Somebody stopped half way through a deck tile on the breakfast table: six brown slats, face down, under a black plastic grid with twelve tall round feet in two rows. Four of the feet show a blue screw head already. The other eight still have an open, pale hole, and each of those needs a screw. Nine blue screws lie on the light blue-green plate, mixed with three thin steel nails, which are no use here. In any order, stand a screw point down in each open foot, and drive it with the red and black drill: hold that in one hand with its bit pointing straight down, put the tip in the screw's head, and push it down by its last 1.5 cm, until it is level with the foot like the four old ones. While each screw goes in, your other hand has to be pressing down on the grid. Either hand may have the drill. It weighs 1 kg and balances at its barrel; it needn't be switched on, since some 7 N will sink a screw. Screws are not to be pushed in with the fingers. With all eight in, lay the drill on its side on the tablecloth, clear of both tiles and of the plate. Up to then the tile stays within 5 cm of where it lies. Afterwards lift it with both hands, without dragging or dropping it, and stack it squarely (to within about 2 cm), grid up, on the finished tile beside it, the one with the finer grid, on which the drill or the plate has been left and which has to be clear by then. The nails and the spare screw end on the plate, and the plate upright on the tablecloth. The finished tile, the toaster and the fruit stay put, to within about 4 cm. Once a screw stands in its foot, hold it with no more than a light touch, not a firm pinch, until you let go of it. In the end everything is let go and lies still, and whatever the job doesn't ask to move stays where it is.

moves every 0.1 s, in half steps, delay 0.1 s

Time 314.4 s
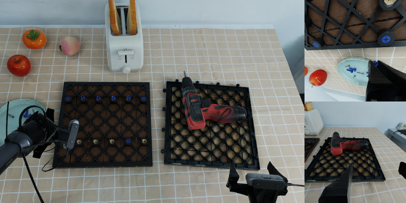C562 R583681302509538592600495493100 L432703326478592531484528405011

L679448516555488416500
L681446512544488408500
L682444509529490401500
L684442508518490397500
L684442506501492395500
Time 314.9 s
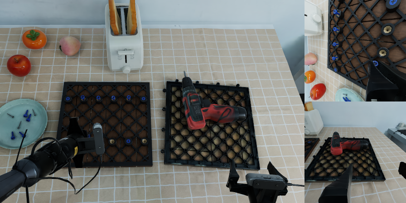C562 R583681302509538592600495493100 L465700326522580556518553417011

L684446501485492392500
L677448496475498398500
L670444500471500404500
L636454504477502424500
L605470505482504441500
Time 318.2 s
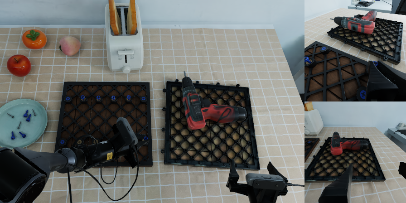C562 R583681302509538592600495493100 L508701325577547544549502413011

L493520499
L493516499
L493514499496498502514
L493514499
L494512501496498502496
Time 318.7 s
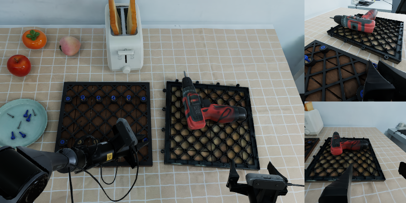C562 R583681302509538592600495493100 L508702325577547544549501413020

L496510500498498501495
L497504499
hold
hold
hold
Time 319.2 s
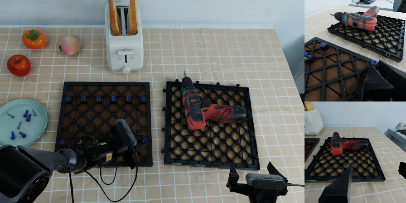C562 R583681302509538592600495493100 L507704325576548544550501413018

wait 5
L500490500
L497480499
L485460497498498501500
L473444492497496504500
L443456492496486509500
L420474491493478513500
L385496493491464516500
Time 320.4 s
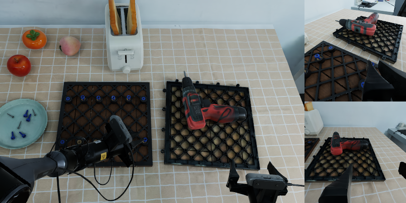C562 R583681302509538592600495493100 L502695324573549547553501415018

L361504495490454515500
L345508499490446515500
L341508499490444515500
L340508497490442515500
L341510495489442513500
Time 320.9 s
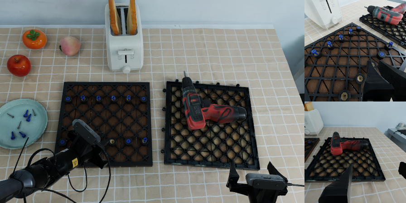C562 R583681302509538592600495493100 L474695322550558565578502438018

L340510493490440510500
L341510492489438508500
L341508492488434507500
L342508489486432503500
L341510487484432500500
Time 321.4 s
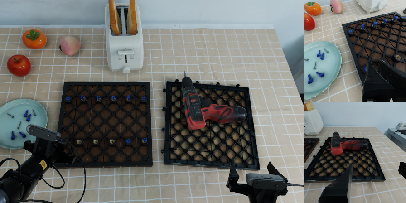C562 R583681302509538592600495493100 L441696322514565575597505477018

L343510487483432498500
L353508488484436495500
L362502492487440493500
L393510496490454494500
L421518497492464493500
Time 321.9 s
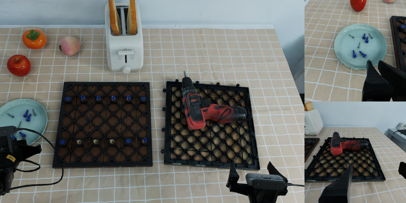C562 R583681302509538592600495493100 L410698319482572567597503523018

L456524499495480496500
L479524502497490499500
L491514505
L496506505
L498504501
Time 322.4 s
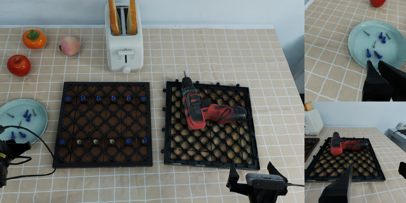C562 R583681302509538592600495493100 L402702319475574563594501535018

hold
hold
L500506504499500498505
L498508508499500498505
L494516519
L493522529502498499500
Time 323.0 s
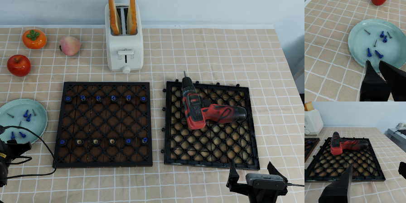C562 R583681302509538592600495493100 L402704319476575562593501536022

L489530540
L488534545503496501500
L490530541
L492524536504496503500
L496514522
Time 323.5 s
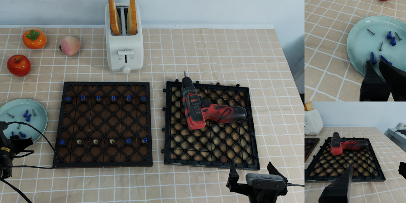C562 R583681302509538592600495493100 L400710325474575561592501538022

L499512512
L502508504
L503506501
L502506499497500499495
L502506499497500499495
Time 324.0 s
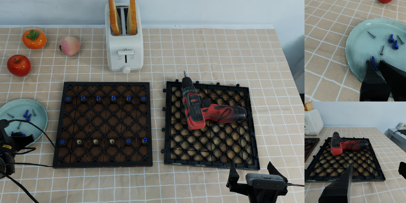C562 R583681302509538592600495493100 L399712327473573562592501539022

L502504499497502499495
L504504498497502499495
L502504499497502499495
L502502499497500499495
L502502499497500499495
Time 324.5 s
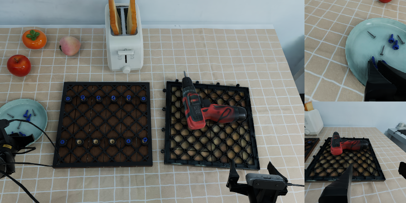C562 R583681302509538592600495493100 L399712327473574562592501539013

L501502497497500499495
L501502497497500499495
L501502497497500499495
L501502497499500498495
L501502497500500500509
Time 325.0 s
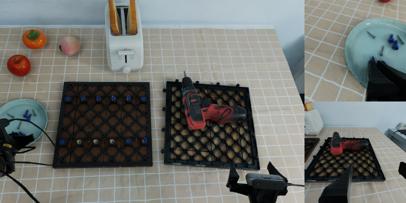C562 R583681302509538592600495493100 L400712328473574562592501539011

hold
L503502496
L501502497
L501502497
L501502497
L501502497
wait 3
L502490495
L502480492
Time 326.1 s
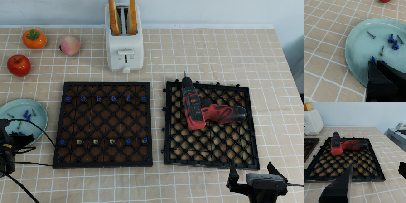C562 R583681302509538592600495493100 L400712327473574562592501539011

L508454489498498496500
L513430491502496495500
L538428498507488478500
L559434509511482465500
L593446516512470442500
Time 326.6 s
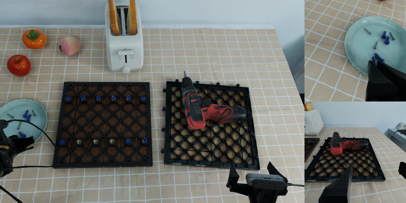C562 R583681302509538592600495493100 L406705322479579557590494542011

L616452517510462426500
L632454518503456417500
L639456518496454412500
L639456518485452413500
L641456517479452414500
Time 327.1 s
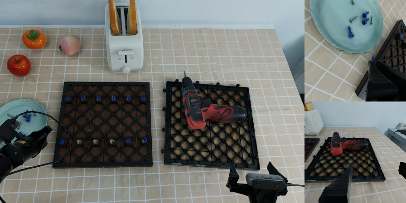C562 R583681302509538592600495493100 L430702321506586551564458564011

L643456517466450416500
L645460513457450416500
L646462510447452422500
L648464509442454425500
L639464510439458433500
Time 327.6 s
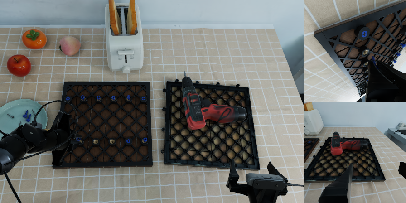C562 R583681302509538592600495493100 L459697321540586532512461591011

L630464510437462438500
L600480512450472454500
L576496514464480467500
L543506516483490482500
L523508517497494490500
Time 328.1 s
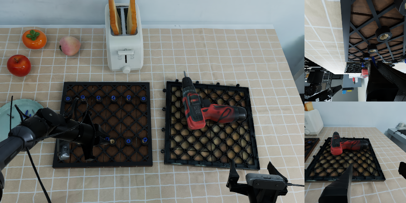C562 R583681302509538592600495493100 L480698321563577510483501599011

L512498518504498495500
L508492519507498496500
L505490518506498499500
L503488519506498499500
L502488517506498499500
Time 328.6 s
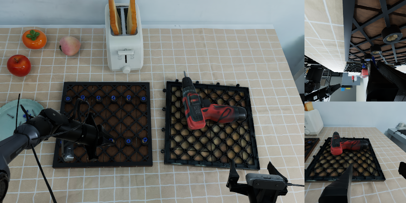C562 R583681302509538592600495493100 L482699321564576509482503598011

L502488517506498499500
L502488517506498499500
L503490514506498499500
L502492508
L502494504
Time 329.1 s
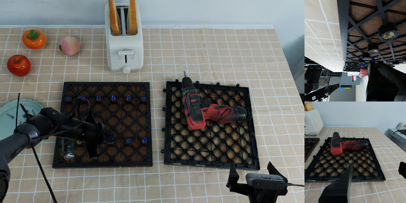C562 R583681302509538592600495493100 L482698322564576511481501598011

L501496502
L501496502
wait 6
L498506501
L496510505
L496518505
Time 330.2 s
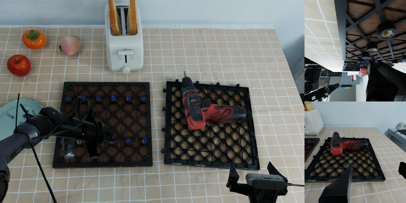C562 R583681302509538592600495493100 L482698323565575512482500598012

L495526503
L494532501
L495536498
L494532494
L494528492494498501500
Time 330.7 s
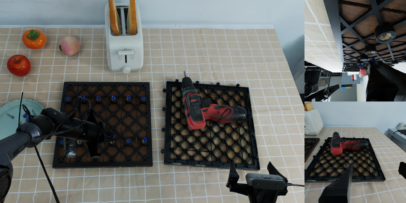C562 R583681302509538592600495493100 L482700324565575513483498598012

L494522492494498501500
L495518491494498501500
L495516491494498501514
L494516492494498501500
L494516492494498501496
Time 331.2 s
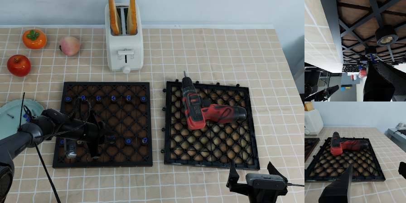C562 R583681302509538592600495493100 L482701324565575513482498598020

L496514493494500501495
L495508496
L496504497
hold
hold
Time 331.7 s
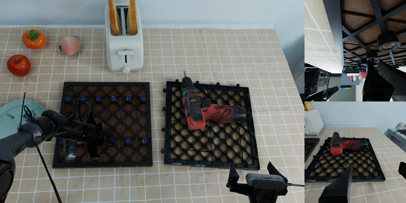C562 R583681302509538592600495493100 L482703324565575512481500598018

hold
hold
hold
hold
hold
hold
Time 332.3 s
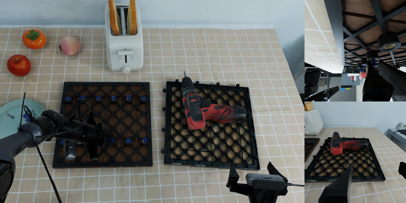C562 R583681302509538592600495493100 L482703323565575511482501598018

hold
L500488500
L498478501
L493456499504502503500
L488432502508506502500
L478436505523520508500
L470452507534532516500
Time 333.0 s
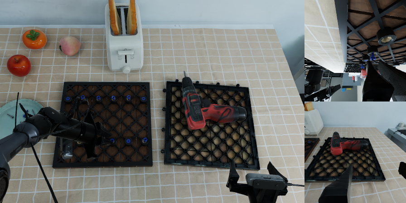C562 R583681302509538592600495493100 L480698322564576510485500599018

L456474507548552526500
L448486510556566533500
L442492511561576538500
L439492512562582539500
L439492512561584542500
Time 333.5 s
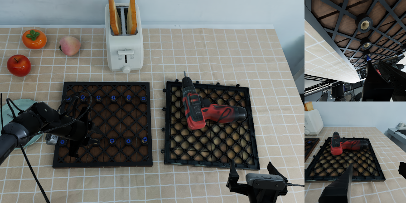C562 R583681302509538592600495493100 L471695322553584511526472592018

L438492515559586543500
L437492518555588543500
L435492519551590545500
L434492522549590544500
L436490521545592546500
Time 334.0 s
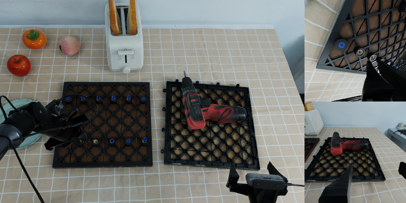C562 R583681302509538592600495493100 L458697322535593512581464546018

L437490522542592545500
L437488522539594547500
L435488523534594547500
L435488523530594547500
L437490522526596548500
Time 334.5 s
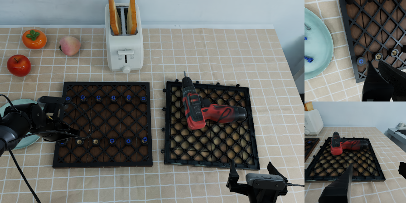C562 R583681302509538592600495493100 L445697323515598515597488479018

L437490522521596548500
L438490520517596548500
L437490518513596550500
L437492518509596550500
L438492515504598550500
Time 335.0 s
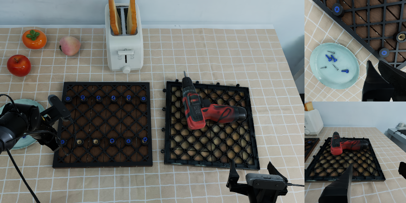C562 R583681302509538592600495493100 L432698325495598519562518423018

L438492515499598548500
L440494514494596548500
L441494516490596549500
L440498514485594549500
L443500512482590546500
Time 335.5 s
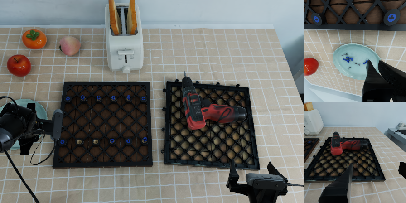C562 R583681302509538592600495493100 L419697326477595522493521403018

L448502512478586544500
L461508512482568535500
L471514509486552525500
L484520509494530514500
L495524507499516507500
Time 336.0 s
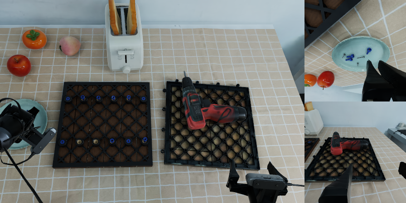C562 R583681302509538592600495493100 L410699327465591523446501416018

L500518509501508502500
L504510507
L504502507
L504500507
L504500507
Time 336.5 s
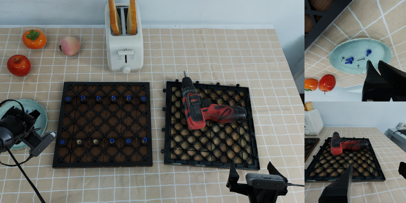C562 R583681302509538592600495493100 L409701327464590523442498418018

L504500507
L503500505
L502500504
hold
hold
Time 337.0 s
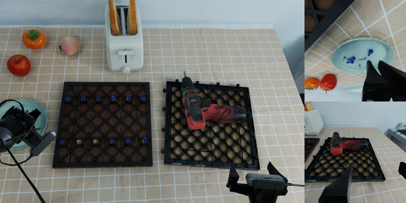C562 R583681302509538592600495493100 L409701328464590525442499419018

hold
L500506500
L499510503
L497522504503504501500
L496530505
L493540504503504501500
L491544505500506500500
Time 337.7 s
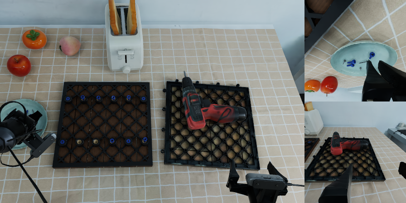C562 R583681302509538592600495493100 L409705328465590526440500420018

L490538503
L492530502
L495516503
L496508502
hold
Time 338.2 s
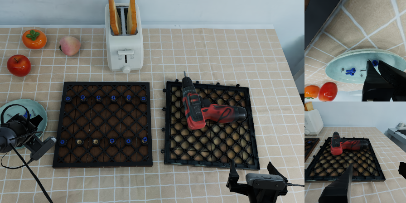C562 R583681302509538592600495493100 L408711329465590527437499422018

hold
L499504498497500499495
L501502497497500499495
L498502496498500501495
L499502498500498500495
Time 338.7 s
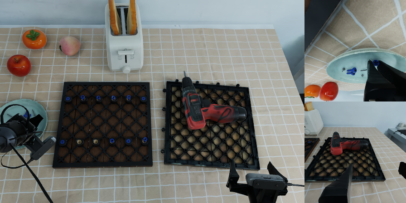C562 R583681302509538592600495493100 L408711330466590528437500423014

L498502496500498500495
L500502496498498501495
L500502496498500501495
L500502496498500501495
L500502496498500501509
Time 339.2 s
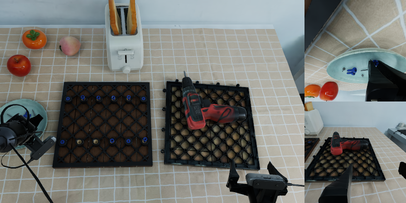C562 R583681302509538592600495493100 L408711330466590528437501422011

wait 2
L498502496
L498502496
L498502496
hold
L500490496
L500480496
L504454495502498499500
L512428498507496496500
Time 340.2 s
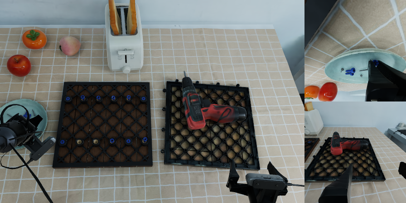C562 R583681302509538592600495493100 L407711328465590526437498422011

L531426506523490488500
L550434514538484477500
L574450515553474463500
L590460515562466451500
L603462518566462437500
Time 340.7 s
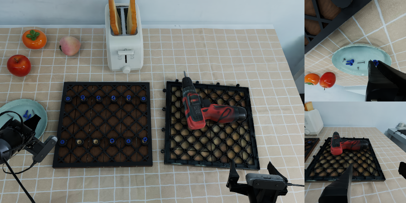C562 R583681302509538592600495493100 L413702324471589534448515416011

L606462520564460429500
L606458520556462422500
L608456519549462414500
L610454518540464410500
L611454517535462404500
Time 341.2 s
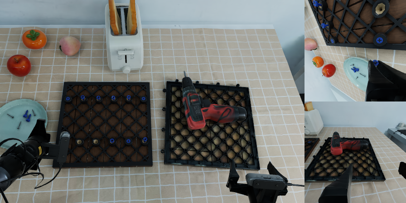C562 R583681302509538592600495493100 L434700323500581558496558419011

L611452516523462399500
L610450514515466397500
L614448509504470393500
L616450506496472391500
L611454504485476397500
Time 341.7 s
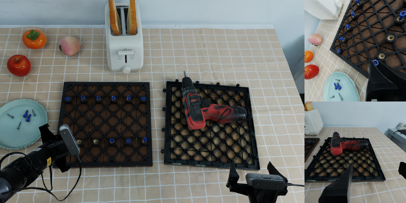C562 R583681302509538592600495493100 L451697323527570566550548428011

L604458503480482404500
L582474504484488424500
L565488506489494442500
L541496510499498464500
L525496514505498479500
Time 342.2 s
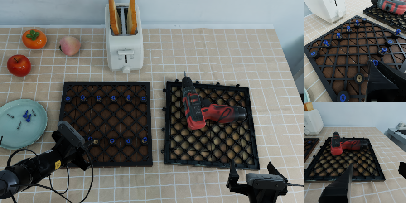C562 R583681302509538592600495493100 L465698321552560561574504433011

L516486514510500488500
L513476516511500492500
L513470516513502491500
L512470514511502492500
L512470514511502492500
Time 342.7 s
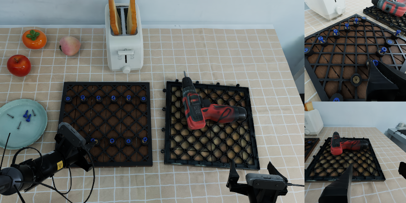C562 R583681302509538592600495493100 L467701321553559560575500434011

L510472515511500492500
L509474513511500494500
L506480511509500495500
L504486507
L503488505
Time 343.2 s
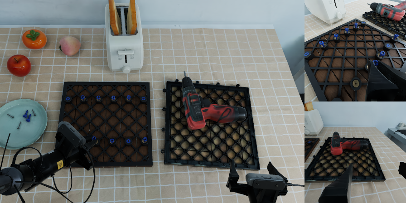C562 R583681302509538592600495493100 L468698322555556562575500433011

L500492504
L500496504
hold
hold
hold
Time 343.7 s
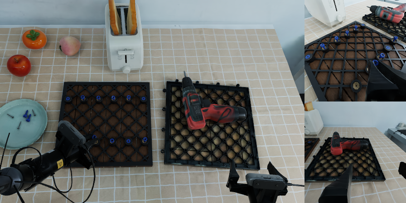C562 R583681302509538592600495493100 L468697323556554563574501433011

hold
L498504501
L498508501
L496518500
L495526498
L495530496
L496532493
L496534493
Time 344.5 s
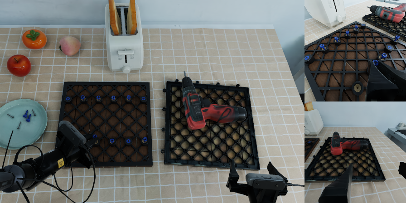C562 R583681302509538592600495493100 L468699324556553563574502433011

L495534491
L497528490
L497522490
L497516490
L497516490
